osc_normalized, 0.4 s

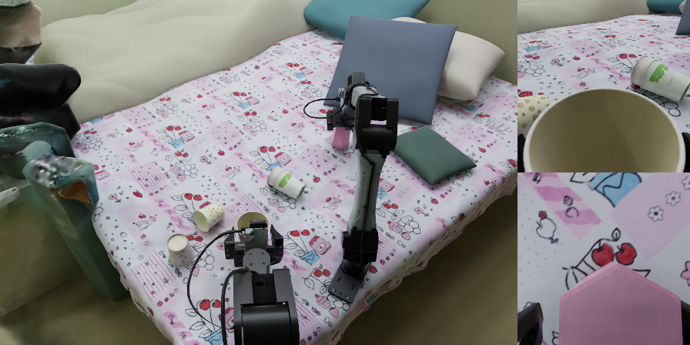R 243 -680 69, 30 -36 -89, -83 -56 -5, 84. L 257 -121 103, 59 -80 -11, -80 -59 0, 98. Camera -64 360 901, 37 -60 -71, -85 -53 0

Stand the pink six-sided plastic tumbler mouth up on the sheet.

[0.003, -0.006, -0.002, 0.000, 0.000, 0.000, -0.74, -0.054, 0.073, 0.036, -0.003, -0.009, 0.000, -0.99]
